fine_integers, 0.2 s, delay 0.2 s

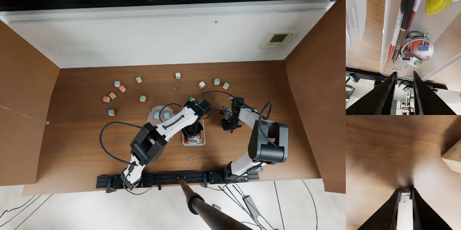R 271 -296 14, -1 2 -100, 14 -99 -2, 18. L 211 -74 95, -27 -9 -96, 34 -94 -1, 28. Camera 15 41 918, 36 -2 -93, -5 -100 0
27139,-29617,1358,-31152,-2227,67,1785,21067,-7368,9477,30262,5334,-4355,2819

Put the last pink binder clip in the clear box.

27244,-29814,1365,-31221,-2196,0,805,27990,-6581,13578,29695,3095,-1496,4462
